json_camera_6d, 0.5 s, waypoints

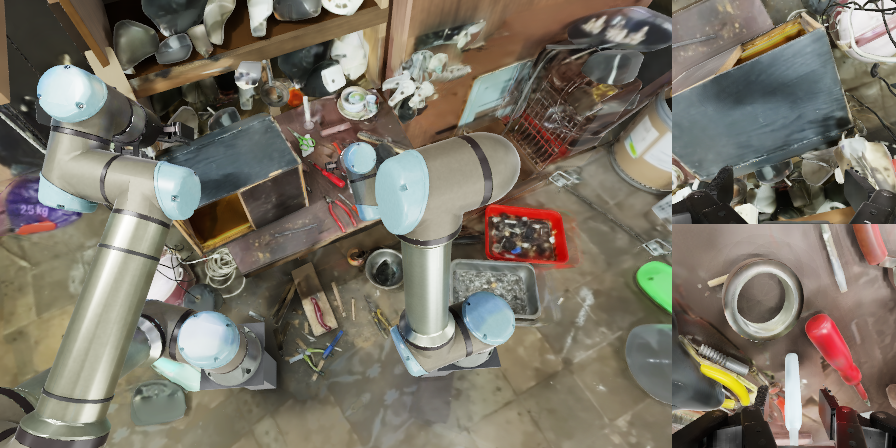R 26 -191 1236, -12 -10 99, -97 22 -9, 44. L -362 -177 832, -1 0 100, -100 5 -1, 88. Camera 1057, -2 -47 -88
{"right": {"position": [0.026, -0.191, 1.236], "rotation": [0.211, 0.969, 0.127, -0.970, 0.224, -0.091], "gripper": 0.044}, "left": {"position": [-0.362, -0.177, 0.832], "rotation": [0.049, 0.999, 0.005, -0.999, 0.049, -0.012], "gripper": 0.088}}

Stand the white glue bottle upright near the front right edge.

{"right": {"position": [0.025, -0.195, 1.249], "rotation": [0.212, 0.969, 0.126, -0.970, 0.224, -0.091], "gripper": 0.000}, "left": {"position": [-0.362, -0.177, 0.832], "rotation": [0.049, 0.999, 0.005, -0.999, 0.049, -0.012], "gripper": 0.088}}
